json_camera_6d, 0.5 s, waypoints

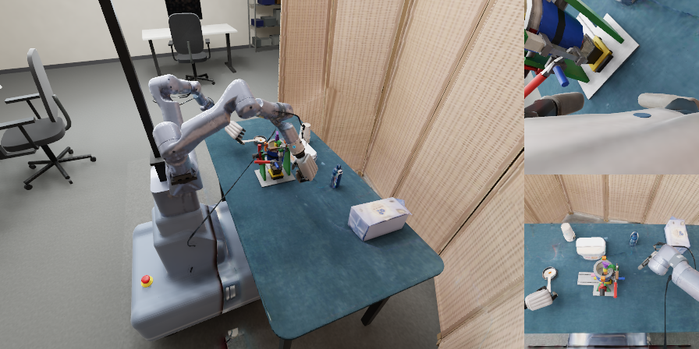R 165 -9 1107, -26 11 96, 78 61 14, 55, tips -11 100 120, -24 146 135, -28 82 82, -48 88 81, -64 89 70. L -123 -201 1504, 47 47 74, 49 56 -67, 40, tips -16 103 112, -2 137 136, 8 89 66, 27 85 67, 45 85 61. Camera 873, -1 -76 -65
{"right": {"position": [0.165, -0.009, 1.107], "rotation": [0.571, -0.782, 0.249, 0.778, 0.612, 0.141], "gripper": 0.055, "thumb": [-0.011, 0.100, 0.120], "index": [-0.024, 0.146, 0.135], "middle": [-0.028, 0.082, 0.082], "ring": [-0.048, 0.088, 0.081], "little": [-0.064, 0.089, 0.070]}, "left": {"position": [-0.123, -0.201, 1.504], "rotation": [0.732, -0.681, -0.034, 0.491, 0.561, -0.667], "gripper": 0.040, "thumb": [-0.016, 0.103, 0.112], "index": [-0.002, 0.137, 0.136], "middle": [0.008, 0.089, 0.066], "ring": [0.027, 0.085, 0.067], "little": [0.045, 0.085, 0.061]}}

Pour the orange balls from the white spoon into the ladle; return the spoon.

{"right": {"position": [0.165, -0.009, 1.108], "rotation": [0.570, -0.783, 0.249, 0.778, 0.612, 0.142], "gripper": 0.062, "thumb": [-0.011, 0.100, 0.120], "index": [-0.024, 0.146, 0.135], "middle": [-0.028, 0.082, 0.082], "ring": [-0.048, 0.088, 0.081], "little": [-0.064, 0.089, 0.070]}, "left": {"position": [-0.120, -0.198, 1.508], "rotation": [0.730, -0.682, -0.038, 0.489, 0.560, -0.668], "gripper": 0.035, "thumb": [-0.016, 0.103, 0.111], "index": [-0.002, 0.136, 0.136], "middle": [0.008, 0.089, 0.066], "ring": [0.027, 0.085, 0.067], "little": [0.045, 0.085, 0.061]}}
